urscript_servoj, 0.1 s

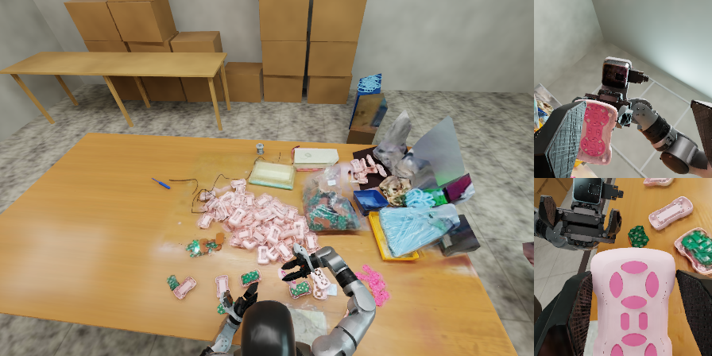R joints -65 -61 48 16 67 35 75, 274 -59 170, -16 93 -33, 88 -2 -48, 51. L joints -1 39 -36 -16 -89 -18 -50, 223 49 179, 52 -62 59, -75 0 66, 65. Camera -63 -5 1036, 69 -2 -72, -6 -100 -3
servoj([-1.1325, -1.0574, 0.8432, 0.2792, 1.1669, 0.6109, 1.3026]) # right
rq_move(97) # right
servoj([-0.0197, 0.6862, -0.6331, -0.2771, -1.5469, -0.3145, -0.8734]) # left
rq_move(54) # left

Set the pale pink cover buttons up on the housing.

servoj([-1.1485, -1.0680, 0.8834, 0.2873, 1.0598, 0.5490, 1.3362]) # right
rq_move(223) # right
servoj([-0.0129, 0.6967, -0.6263, -0.2807, -1.5577, -0.3121, -0.8720]) # left
rq_move(50) # left
